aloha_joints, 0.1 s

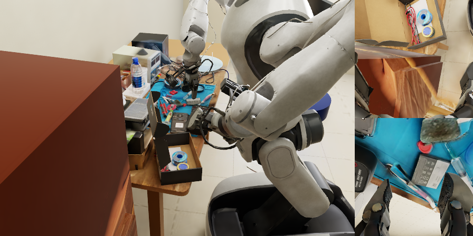R joints -140 29 113 -139 20 44 36, 208 -247 64, 1 1 -100, 33 -94 -1, 65. L joints 51 43 -22 -128 82 -16 52, 213 323 261, 28 -71 -64, -86 11 -50, 120. Camera 349 1063 786, -5 -84 -54, -100 6 0
[0.889, 0.751, -0.386, -2.239, 1.434, -0.273, 0.901, 1.00, -2.442, 0.498, 1.964, -2.423, 0.352, 0.772, 0.634, 0.54]

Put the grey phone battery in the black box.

[0.889, 0.751, -0.386, -2.239, 1.434, -0.273, 0.901, 1.00, -2.410, 0.412, 1.910, -2.433, 0.352, 0.818, 0.621, 0.54]
